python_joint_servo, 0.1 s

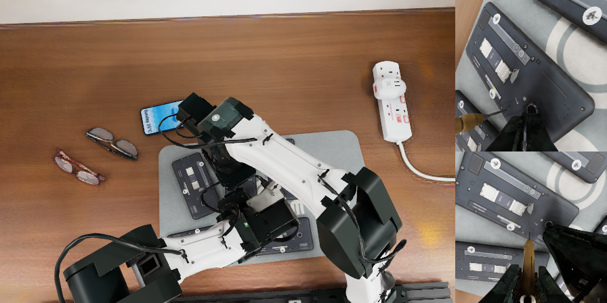R joints 43 116 97 -73 0 103, 270 13 100, -3 -3 -100, -85 -52 4, 10. L joints -65 104 49 -17 -37 -1, 241 -8 24, 65 4 -76, -62 -55 -56, 0. Camera 35 20 886, 34 0 -94, -3 -100 -1
right.servo_j([0.752, 2.025, 1.685, -1.269, 0.000, 1.798])
right.gripper.move(0.010)
left.servo_j([-1.128, 1.813, 0.850, -0.292, -0.641, -0.023])
left.gripper.move(0.000)

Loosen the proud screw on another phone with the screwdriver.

right.servo_j([0.730, 2.031, 1.789, -1.340, 0.002, 1.776])
right.gripper.move(0.000)
left.servo_j([-1.129, 1.822, 0.847, -0.304, -0.634, -0.029])
